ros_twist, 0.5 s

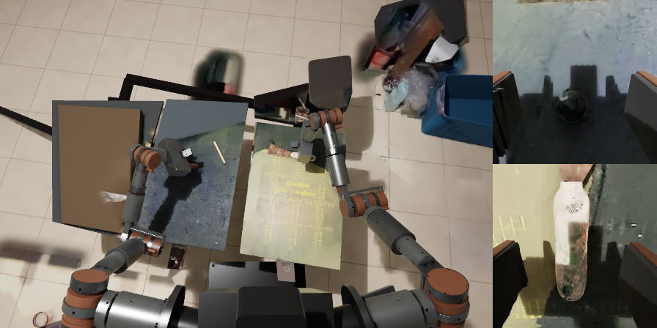R 569 -191 61, -1 -1 -100, 99 -17 -1, 53. L 534 272 75, 21 -48 -85, -92 -40 0, 56. Camera 79 33 1346, 32 1 -95, -1 -100 -1

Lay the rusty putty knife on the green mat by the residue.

right_twist: {linear: {x: -0.002, y: 0.008, z: 0.022}, angular: {x: 0.00, y: 0.00, z: 0.00}}
right_gripper: {position: 0.052}
left_twist: {linear: {x: 0.000, y: 0.000, z: 0.000}, angular: {x: 0.00, y: 0.00, z: 0.00}}
left_gripper: {position: 0.056}
